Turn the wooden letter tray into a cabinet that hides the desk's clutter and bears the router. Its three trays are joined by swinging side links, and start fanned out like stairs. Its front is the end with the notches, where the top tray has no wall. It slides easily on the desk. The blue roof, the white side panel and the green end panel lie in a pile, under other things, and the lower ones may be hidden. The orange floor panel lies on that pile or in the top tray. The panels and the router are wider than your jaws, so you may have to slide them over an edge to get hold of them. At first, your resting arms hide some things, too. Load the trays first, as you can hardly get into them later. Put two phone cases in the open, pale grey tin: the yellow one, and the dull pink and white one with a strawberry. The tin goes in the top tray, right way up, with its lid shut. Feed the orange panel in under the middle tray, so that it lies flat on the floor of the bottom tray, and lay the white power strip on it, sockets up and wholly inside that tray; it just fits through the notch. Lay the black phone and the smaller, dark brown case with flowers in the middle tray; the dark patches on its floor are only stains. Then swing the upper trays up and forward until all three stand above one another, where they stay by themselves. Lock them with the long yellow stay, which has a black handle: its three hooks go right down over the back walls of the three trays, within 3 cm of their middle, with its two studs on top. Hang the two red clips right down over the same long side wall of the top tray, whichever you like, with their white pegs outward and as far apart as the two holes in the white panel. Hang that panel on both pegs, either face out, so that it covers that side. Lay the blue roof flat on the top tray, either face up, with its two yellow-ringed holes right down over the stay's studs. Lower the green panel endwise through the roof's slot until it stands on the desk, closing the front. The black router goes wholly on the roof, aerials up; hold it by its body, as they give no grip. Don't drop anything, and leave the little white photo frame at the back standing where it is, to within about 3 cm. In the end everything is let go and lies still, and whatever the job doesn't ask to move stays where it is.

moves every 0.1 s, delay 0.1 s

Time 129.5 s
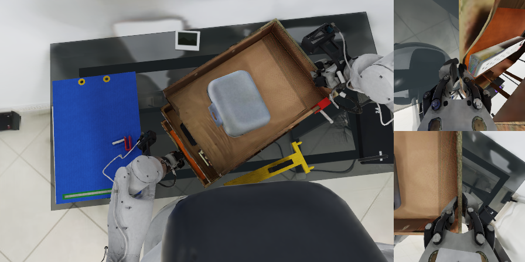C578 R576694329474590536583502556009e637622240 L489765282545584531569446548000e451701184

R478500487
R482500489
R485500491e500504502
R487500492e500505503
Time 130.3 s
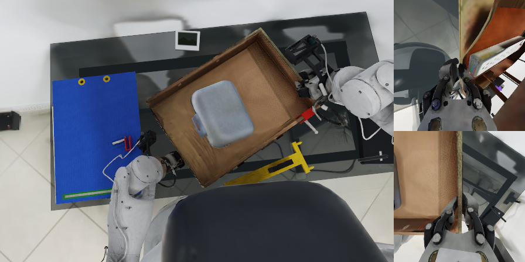C578 R567694323474590536583502556009e636623241 L490765282545584531569446548000e450701183

R497499498
R497499499
R497499499
R497499499
R498497499 L489493492
R499494500 L478486485
R497495497500503500491 L471482482
R495496495500507500491 L473481484
R493496495501508500491 L475476485
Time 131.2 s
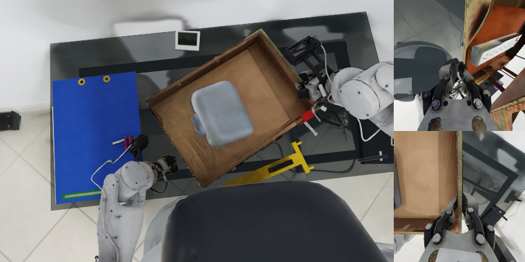C578 R567694321475590535585502553009e636623241 L483759277546583531569445548000e446700178

R493495496501508500491 L474472485
R493495496501508501491 L476472487e473491488
R493496496501508501491 L478474488e471491490
R492495497502509500491 L479475488
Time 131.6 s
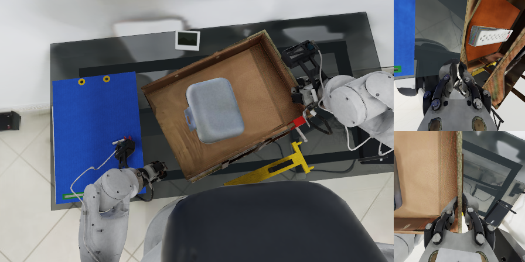C578 R565694318479591537590503543009e636622242 L475748272546583531568445548000e439697173

R492495497502509500491 L480474488
R491496496502508500491 L486485493
R491495496502508500491 L492496498e483494499
R490495497502508500491 L497501499e483495502
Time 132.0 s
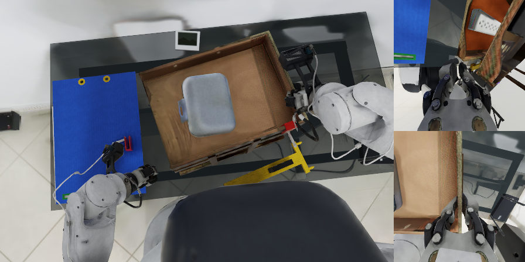C578 R562694315485591540595503531009e634621244 L470740269546583531568445548000e433694170

R490495497502508500491 L497502499
R489495497502508500491 L498501500
R489496497502508500491 L498501500
R489495498502508500491 L497501500
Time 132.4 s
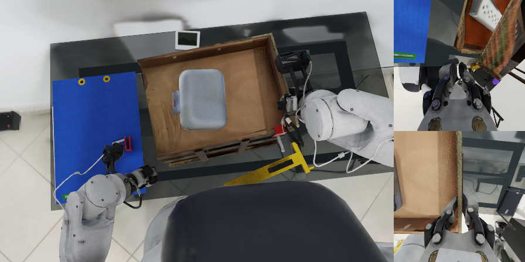C578 R558694311490591541598502518009e631618248 L470740268545584531569445548000e429693170

R488495498502508500491 L497501500e490497502
R491495498502508498491 L498501500e489496502
R493495498502508498491 L497502500
R492495498502508498491 L498501500
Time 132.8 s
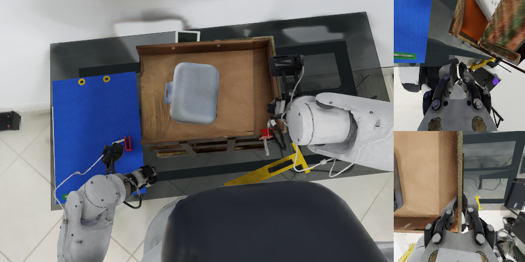C578 R553694308494591542600504506009e623606252 L470740268545584531569445548000e427692170

R491495499503508499491e472472507 L498501500
R493498502503504499491 L498501500
R495501505 L498501500
R497501505 L497501500
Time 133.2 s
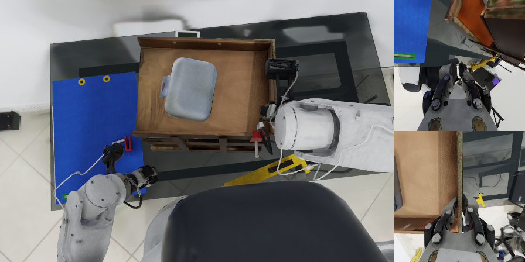C578 R550694307499590543600502497009e614597255 L470740268545584531569445548000e426692170

R498501503e492493501 L497501500e495498501
R499501502e493492499 L498501500
L498501500
hold
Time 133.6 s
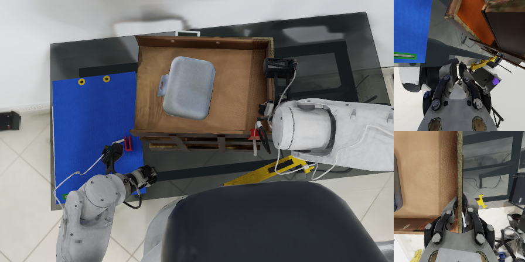C578 R549694308499590544600502498009e612595255 L470740268545584531569445548000e425692170

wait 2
R501500500500500500532
R501499500500500500531
R501500500500500500525e492489497
R501500500500500500507e492490498
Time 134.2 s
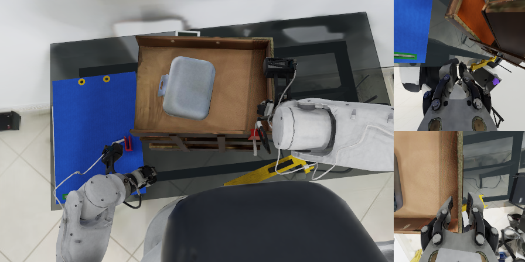C578 R549694308498590544600503498035e612595255 L470740268545584531569445548000e425692170

R503499501
R502500501
R502501500
R502501500
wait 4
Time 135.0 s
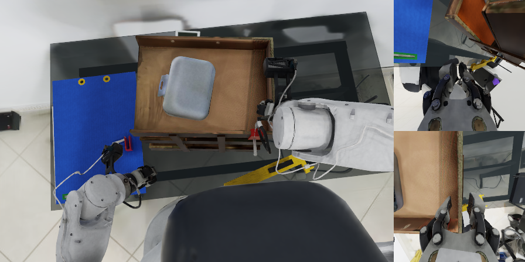C578 R549694308498590544600503498038e610592254 L469740268545584531569446548000e425692170

hold
hold
R501481500500500500511 L480496506506503511540
R502462500500501500511 L459492512513506521540
R518458503498504503507 L456490516517508526540
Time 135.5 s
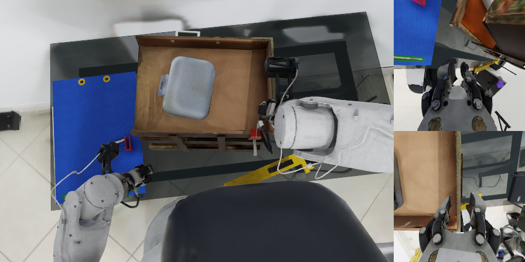C578 R550690307499591542600502498045e611591251 L463740270537586535575451544018e422690170

R534464504495507505500e516483456 L460494517516508526521
R554477501491514508500e521491453 L471498518515508526508
R565483500489518509500 L477502519515508526500
R567499492486521511500 L492505516515508524500e499500501
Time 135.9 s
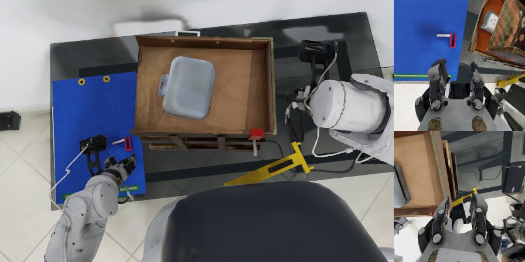C578 R565679306497595532599508485049e618586236 L445737279506585553594477527049e414685170

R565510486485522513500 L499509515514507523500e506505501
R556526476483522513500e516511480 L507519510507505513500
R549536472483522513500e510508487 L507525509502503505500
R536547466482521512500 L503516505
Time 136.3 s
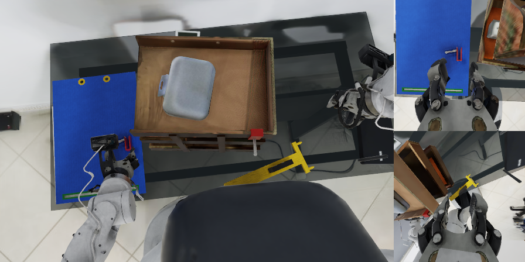C578 R591687297486599509585517451049e628593226 L443742286489574566599500517049e415686171

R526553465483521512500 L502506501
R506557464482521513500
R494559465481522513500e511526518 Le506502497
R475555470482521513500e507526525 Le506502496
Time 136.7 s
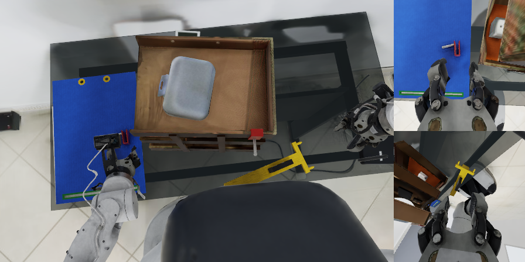C578 R595708284468594492563515424049e634603228 L443744287489574566599500516049e416687172

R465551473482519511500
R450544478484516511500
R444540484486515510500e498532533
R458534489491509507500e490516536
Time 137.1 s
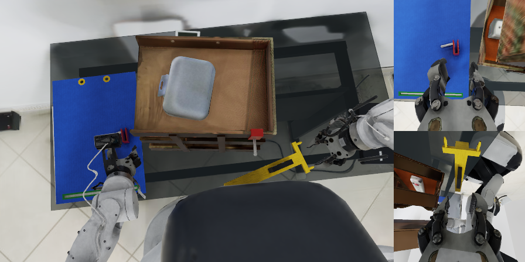C578 R580724277453587483542505409049e636614236 L443744287489574566599500516049e417688171

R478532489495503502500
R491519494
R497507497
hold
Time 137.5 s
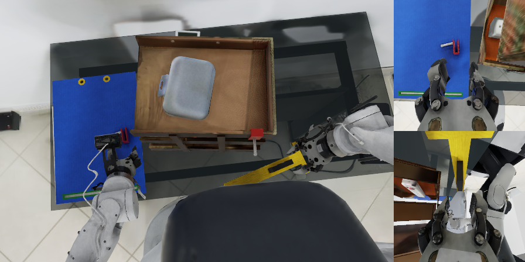C578 R572734273449584480537500407049e633619246 L444744286489574566599500516049e417688171

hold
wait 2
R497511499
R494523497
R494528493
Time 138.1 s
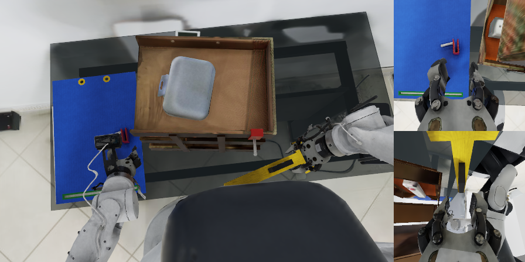C578 R571736274449584481536501407049e632620247 L444744286489574566599500516049e417688171

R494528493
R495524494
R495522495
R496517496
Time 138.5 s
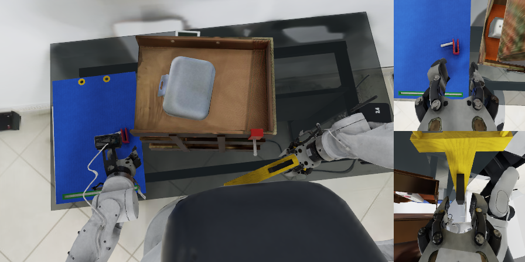C578 R568746272449584481536501407049e630626253 L444744286489574566599500516049e417688171

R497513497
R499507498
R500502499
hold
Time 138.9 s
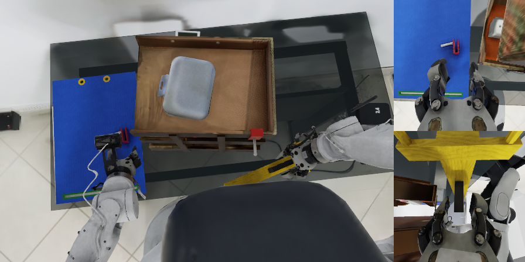C578 R567751271449584480537500407049e628628256 L444744286489574566599500516049e417688171

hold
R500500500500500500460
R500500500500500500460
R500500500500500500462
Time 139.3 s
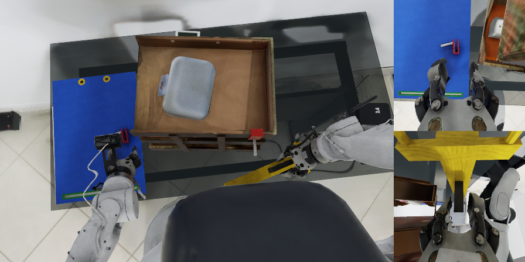C578 R567751271449584480537500407028e628628256 L444744286489574566599500516049e417688171

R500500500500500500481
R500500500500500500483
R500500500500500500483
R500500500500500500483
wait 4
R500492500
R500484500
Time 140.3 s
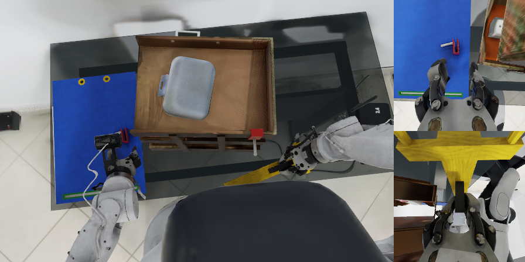C578 R568750271449584480537500407017e628628255 L444744286489574566599500516049e417688171

R503475500503497500490
R507471500505495500490
R517471501512490499490
R525473501519485499490e525490447
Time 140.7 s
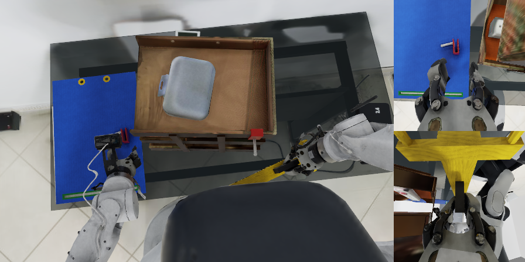C578 R571741270451585482543505410017e632622248 L444744286489574566599500516049e417688171

R525472505520484497490e517483453
R520470511520485497490
R519467520520484494490
R520468521519484491490
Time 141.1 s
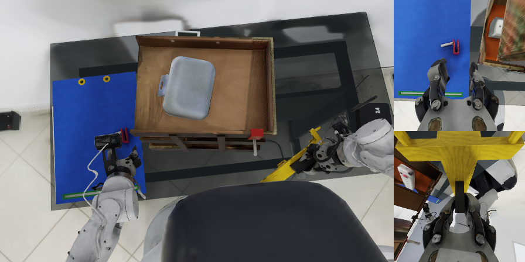C578 R581731274458591496563526427017e637614234 L444744286489574566599500516049e417688171

R516467528519484489490
R514467530519485488490
R510468535519485487490
R508469536518486486490
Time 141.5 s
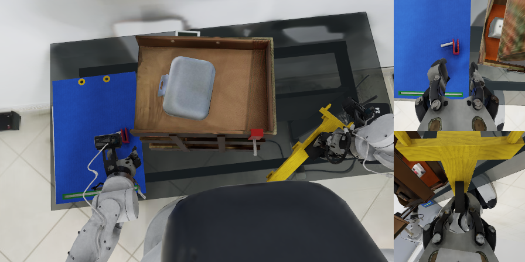C578 R587719285472595513582531451017e632600230 L444744286489574566599500516049e417688171

R504470539518485487490e485479501
R502472540518485487490e485482504
R501477539518484487490
R499481537517483488490
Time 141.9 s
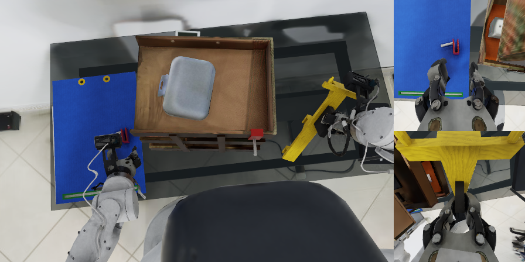C578 R590707302484593534594524478017e626592231 L444744286489574566599500516049e417688171

R497486535517482490490
R497489534517482491490
R498494529516481493490
R497496527515480494490
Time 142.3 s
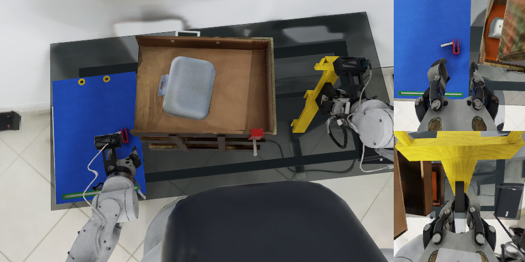C578 R588701317485583553599513509017e624591234 L444744286489574566599500516049e417688171

R500500522515481494490
R500502519515480495490
R500505513514479496490
R500506510514480496490
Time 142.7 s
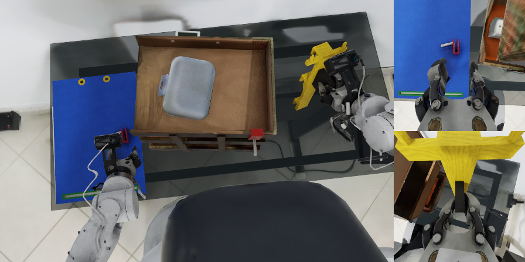C578 R586700326472571565592500540017e624594238 L444744286489574566599500516049e417688171

R500507506513479497490
R500507503512478497490
R502506500510478497490
R501505497509477498490
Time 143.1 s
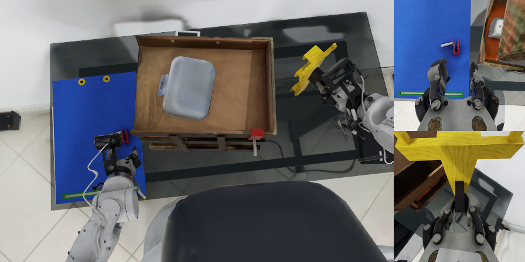C578 R584701328453560565573486567017e626599242 L444744286489574566599500516049e417688171

R502502495507477498490
R502500493504476499490
R500493493499475500490
R500489493496476501490
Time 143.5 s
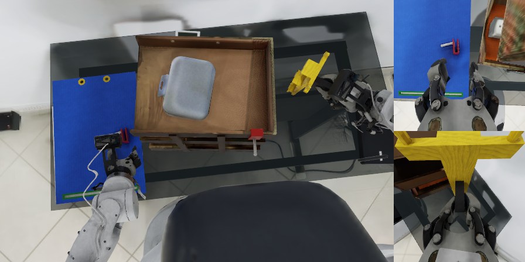C578 R583701325432556548545480587017e627603245 L444744286489574566599500516049e417688171

R499482494493477502490e495507514
R498480494490477503490e492508518
R496478497489481503490
R494480496488484503490
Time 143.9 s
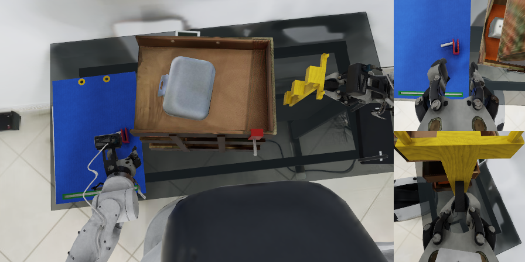C578 R581694320419557515513494599017e624606251 L444744286489574566599500516049e417688171

R487492498493490502490
R482504502498496501490e483500517
R487506500e487498512
R496504498
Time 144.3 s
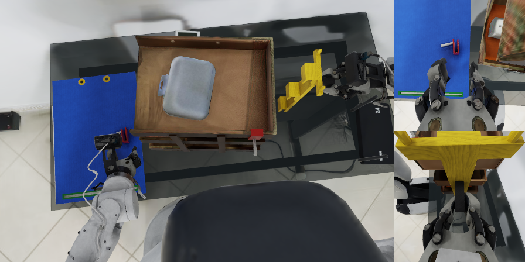C578 R576691319417555500501502600017e619607258 L444744286489574566599500516049e417688171

hold
hold
hold
R493508500
R486516500501501500490
